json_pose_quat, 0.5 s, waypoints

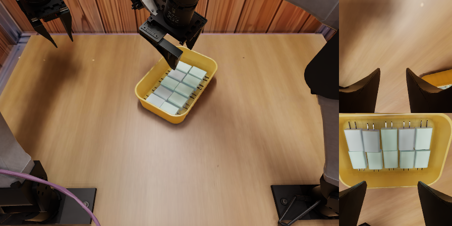R 324 6 150, 19 19 -96, 83 -56 6, 77. L 381 311 152, 12 8 -99, 57 -82 1, 39. Camera -59 40 504, 51 -1 -86, -2 -100 1
{"right": {"position": [0.324, 0.006, 0.150], "rotation": [0.039, -0.873, -0.468, -0.131], "gripper": 0.077}, "left": {"position": [0.381, 0.311, 0.152], "rotation": [0.019, -0.952, -0.298, -0.070], "gripper": 0.039}}

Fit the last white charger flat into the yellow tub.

{"right": {"position": [0.322, 0.006, 0.152], "rotation": [0.041, -0.871, -0.470, -0.136]}, "left": {"gripper": 0.038}}
